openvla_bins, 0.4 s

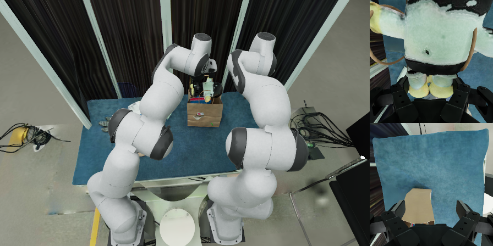R 309 -166 1119, -2 52 85, 2 85 -52, 85. L 53 -182 1170, -7 53 84, 8 85 -53, 66. Camera 1220, 2 -52 -85

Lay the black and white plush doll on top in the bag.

128 128 128 128 128 128 254 128 133 136 128 128 128 135
